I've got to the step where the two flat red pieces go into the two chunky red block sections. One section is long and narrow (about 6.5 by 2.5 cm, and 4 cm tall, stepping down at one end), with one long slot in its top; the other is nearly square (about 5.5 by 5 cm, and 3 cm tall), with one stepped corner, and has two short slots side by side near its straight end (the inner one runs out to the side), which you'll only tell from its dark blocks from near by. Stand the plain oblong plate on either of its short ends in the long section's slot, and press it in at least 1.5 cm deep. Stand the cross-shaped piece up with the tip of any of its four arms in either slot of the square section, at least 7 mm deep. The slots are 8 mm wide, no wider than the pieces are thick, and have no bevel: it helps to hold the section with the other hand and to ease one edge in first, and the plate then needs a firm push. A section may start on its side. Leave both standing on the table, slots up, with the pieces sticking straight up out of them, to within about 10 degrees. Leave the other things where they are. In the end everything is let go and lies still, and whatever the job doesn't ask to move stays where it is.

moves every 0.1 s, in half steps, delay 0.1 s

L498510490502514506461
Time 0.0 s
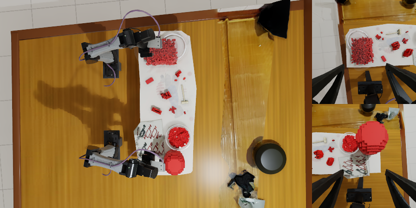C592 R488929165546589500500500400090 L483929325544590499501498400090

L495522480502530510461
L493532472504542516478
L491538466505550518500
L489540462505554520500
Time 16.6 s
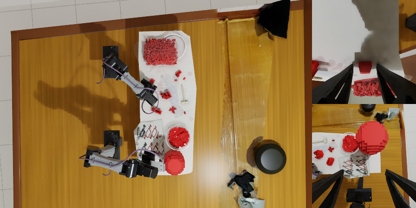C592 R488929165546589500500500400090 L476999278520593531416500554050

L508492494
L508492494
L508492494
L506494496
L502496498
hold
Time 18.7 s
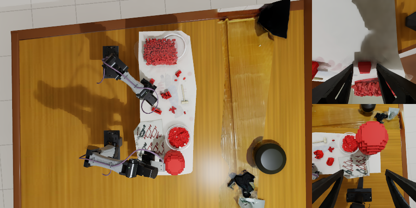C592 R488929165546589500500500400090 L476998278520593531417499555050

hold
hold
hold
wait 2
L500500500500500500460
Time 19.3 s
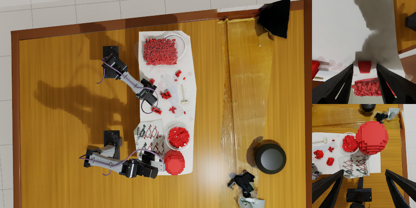C592 R488929165546589500500500400090 L476998278520593530417500555050

L500500500500500500460
L500500500500500500468
L500500500500500500478
L500500502500500500478
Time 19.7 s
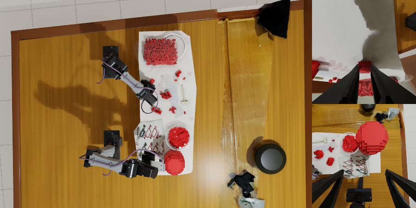C592 R488929165546589500500500400090 L476998278520593530417500555023

L500500502500500500478
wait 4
L502480496498500502490
L504460492496498502490
L506444484482496511490
L509438478471494519490
L507444476463494527490
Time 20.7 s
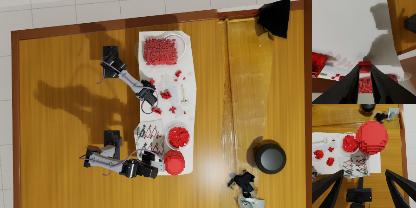C592 R488929165546589500500500400090 L477993276519595525416502554023

L503450472459496531490
L497456464457498533490
L497456458453498533490
L499456452451498531490
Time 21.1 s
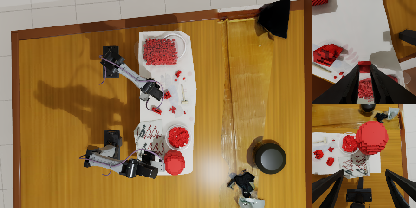C592 R488929165546589500500500400090 L480985273507600506413503549023

L501458448449498531490
L500462444449498531490
L502466442449498533490
L504472440449498533490
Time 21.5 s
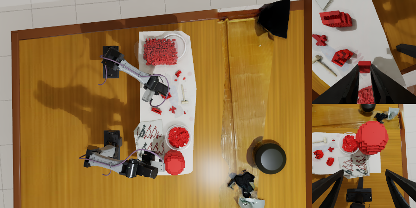C592 R488929165546589500500500400090 L482978266496598481411505544023

L504472438447496534490
L506472436445496532490
L508470434445496530490
L512470434443496528490
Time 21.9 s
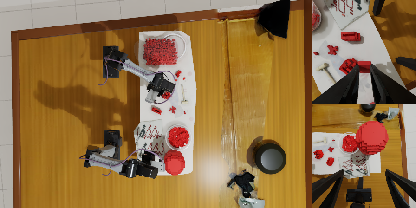C592 R488929165546589500500500400090 L484974259485590459409503540023

L516470432443494526490
L520474429441494526490
L526474427441492524490
L530484429451492519490
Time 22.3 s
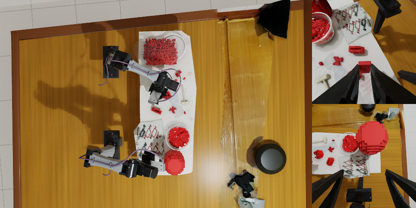C592 R488929165546589500500500400090 L485972251476575438407501537023

L530490437462494513490
L528494445472496509490
L525494451478498507490
L519500461484498504490
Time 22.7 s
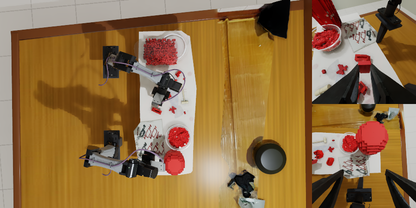C592 R488929165546589500500500400090 L489971244475564427406501533023

L513506470488500504490
L511512476490500504490
L509518480492500506490
L509522480494500506490
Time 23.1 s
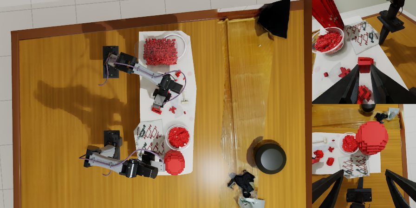C592 R488929165546589500500500400090 L490972242476561425406503533023

L505518482494500506490
L504514484494500506490
L504508486494500504490
L502508488494500506490
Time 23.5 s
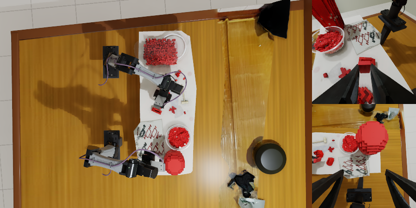C592 R488929165546589500500500400090 L491974241476561425405503533023

L500508488494502506490
L498508490494502506490
L498510490494502506490
L498510490494502506490
L498508490494502506490
L498508490494502506490
L498508490494502506490
L498510490494502506490
L498510490494502506490
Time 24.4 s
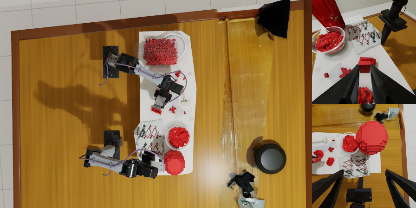C592 R488929165546589500500500400090 L491974240476561424405503532023

L498508490496502506490
L498506492496502504490
L500504492496500504490
L500504492
L500504492496500504490
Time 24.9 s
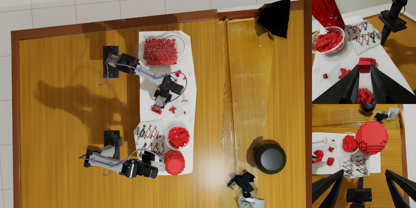C592 R488929165546589500500500400090 L491974240476560424405503532023

L498504494496500506490
L498506494496502506490
L498506494496502506490
L498506494
L498504494
